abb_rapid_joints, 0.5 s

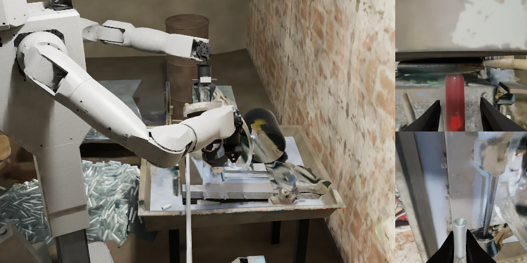R joints -53 -50 72 85 36 29 61, 631 -253 202, 15 13 -98, 39 90 18, 12. L joints 69 30 -77 -80 6 24 79, 625 -3 345, -14 -35 -93, -93 37 0, 43. Camera -171 -1661 1260, 36 79 -50, 91 -42 0
T_ROB_R: MoveAbsJ [-52.9,-49.9,72.0,85.1,36.4,29.1,61.0], vmax, fine, tool0;
T_ROB_R: g_MoveTo 12.0;
T_ROB_L: MoveAbsJ [68.9,30.3,-76.9,-80.1,5.9,23.8,78.6], vmax, fine, tool0;
T_ROB_L: g_MoveTo 42.7;

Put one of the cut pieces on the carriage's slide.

T_ROB_R: MoveAbsJ [-56.3,-34.0,74.8,55.7,44.4,39.3,52.4], vmax, fine, tool0;
T_ROB_R: g_MoveTo 0.0;
T_ROB_L: g_MoveTo 43.1;
